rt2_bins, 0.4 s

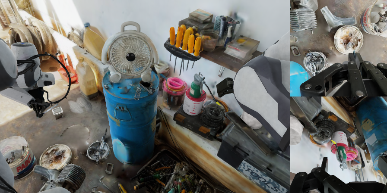R 351 -300 739, 49 3 -87, -2 100 2, 88. L 535 457 458, -10 11 -99, 40 91 6, 7. Camera -110 5 1150, 74 -4 -67, -3 -100 2

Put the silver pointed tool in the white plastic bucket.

0 128 128 128 128 128 128 0 123 160 111 130 140 104 255
